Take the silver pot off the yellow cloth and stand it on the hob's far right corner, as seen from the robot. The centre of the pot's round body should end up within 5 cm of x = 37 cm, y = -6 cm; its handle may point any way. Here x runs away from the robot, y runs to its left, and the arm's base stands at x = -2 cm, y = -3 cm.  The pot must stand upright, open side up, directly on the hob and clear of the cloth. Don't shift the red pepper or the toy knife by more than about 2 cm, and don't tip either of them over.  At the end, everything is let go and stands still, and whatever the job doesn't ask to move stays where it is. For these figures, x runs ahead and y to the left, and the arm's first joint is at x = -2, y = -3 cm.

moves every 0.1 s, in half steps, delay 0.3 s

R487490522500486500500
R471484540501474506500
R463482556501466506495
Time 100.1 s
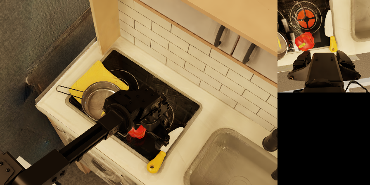C565 R505688314504600496429506571056

R462486560501466506495
R458494560501464506495
R458504560499464506500
R460520558499466506500
R459536556499466508500
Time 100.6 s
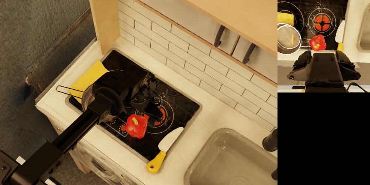C565 R501683324506600499414506551051

R467550539497470508495
R478552527499476506495
R484548516499482506500
R487532508499490506500
R490530501497494506500
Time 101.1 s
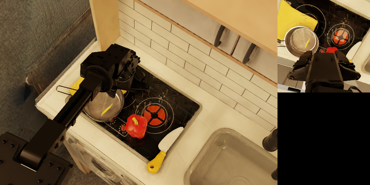C565 R494687335505600500403505524048

R492532499499492506500
R492534497497492506500
R491530495497496506500
R492528497497498506500
R492528497497496506500
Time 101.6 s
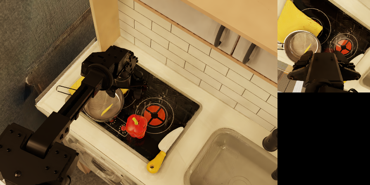C565 R493693339505600502401504509045

R492528497497496506500
R491526495497498506500
R493520495497500505500
R493514493497502505500
R493512495497504505500
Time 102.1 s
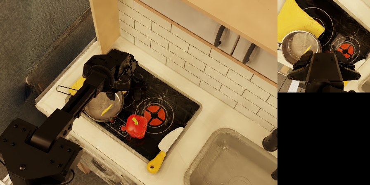C565 R492697340504600502400504502045

R493512495497504505500
R493510495499504504500
R493510495499504504500
R495510497
R498506498
hold
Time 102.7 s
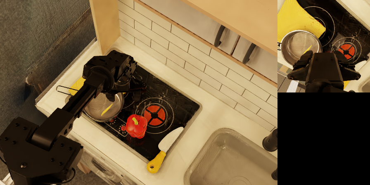C565 R492698339503600502400503501045

hold
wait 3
R496522501
R492544501
R492548499
R494542499
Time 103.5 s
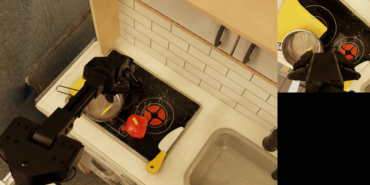C565 R491699339503600502400502502045

R496522499498500502460
R498508498498500502460
R500502500498500500469
R498502500498500500488
R500502500500500500494
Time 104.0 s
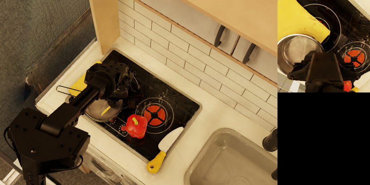C565 R490708339502600501400502502022

R500500500500500500494
R500502500498500500494
R500486500
R500472500
R500450500
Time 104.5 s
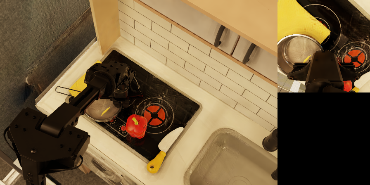C565 R490708340501600502400501502007

R500434500
R503446508506500497494
R503470508508500497494
R503488504
R502490502
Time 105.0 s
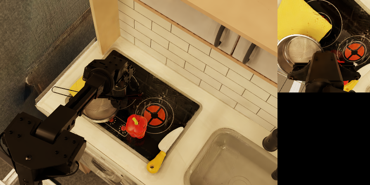C565 R489702338499600498400499502007

R503490504
R502490502
R502492502
R502494502
hold
hold
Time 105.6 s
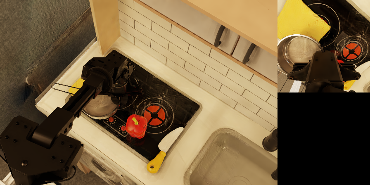C565 R490699338500600500400500502007

R525496517
R549494535
R542500528
R550510513
R566506509
R573504514
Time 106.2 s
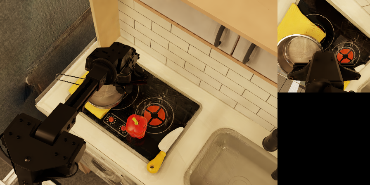C565 R493696344501600503400501501007

R577510503
R580512495
R576512493
R576518483
R575524475
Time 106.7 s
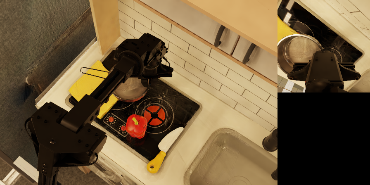C565 R508696348501600502400501500007

R569526472
R552532468
R532538471
R521536475
R517532479
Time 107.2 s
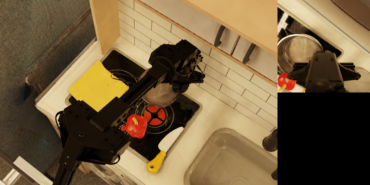C565 R523699345501600502400501501007

R512524484
R504524487
R501524490
R501526490
R501526492
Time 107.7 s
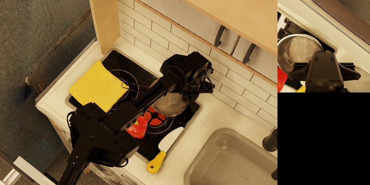C565 R529704341502600501400502502007

R503524492
R503522492
R501522492
R499518492498500500517
R499514492498500500517
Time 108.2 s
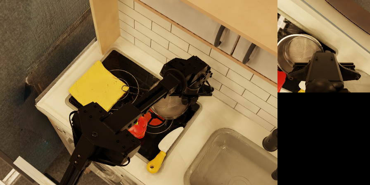C565 R529707341502600501400502502007

R501510494498500502513
R501510494
R501508494
R501508494
R501508496
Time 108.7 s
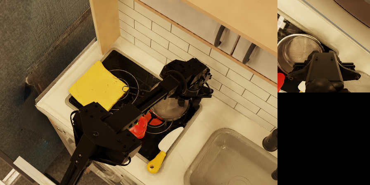C565 R529708341502600501400502501022

R501504496
hold
hold
hold
R500474500500500500515
R500446500500500500515
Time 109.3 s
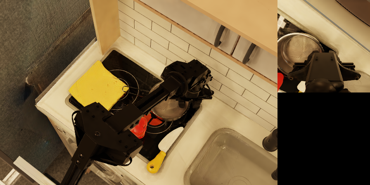C565 R529709340502600501400502502022

R500412502500500498528
R503384506503500495521
R505418507505500495512
R503464506
R500490502
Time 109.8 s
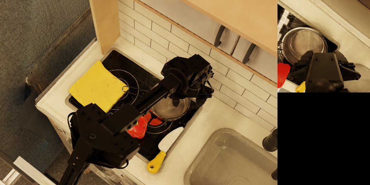C565 R528701339498600498400498502049

hold
hold
hold
hold
hold
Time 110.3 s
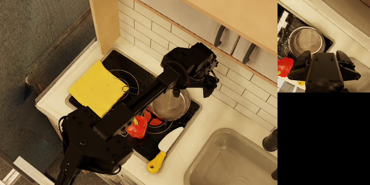C565 R529692339501600501400501502055

hold
hold
hold
hold
hold
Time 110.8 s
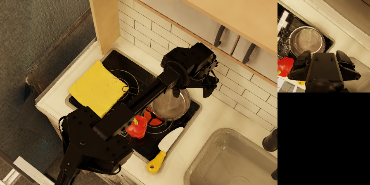C565 R529692339501600501400501502055

hold
hold
hold
hold
hold
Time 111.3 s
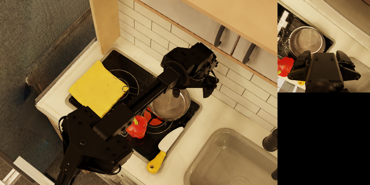C565 R529692339501600501400501502055

done
